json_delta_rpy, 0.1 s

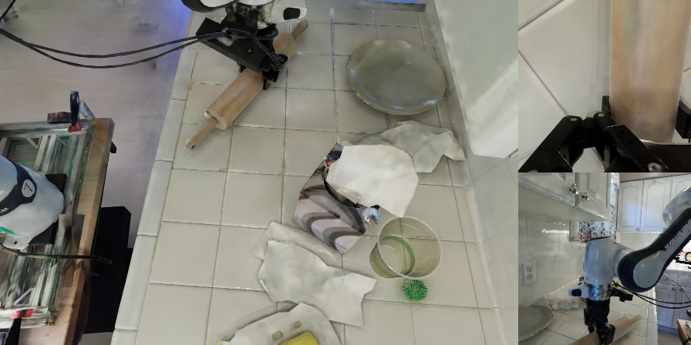R 533 219 21, 0 0 -100, -78 63 0, 58. Camera 508 -305 595, 3 45 -89, 100 -6 0

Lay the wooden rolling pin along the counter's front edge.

{"arm": {"grip": 0.21}}
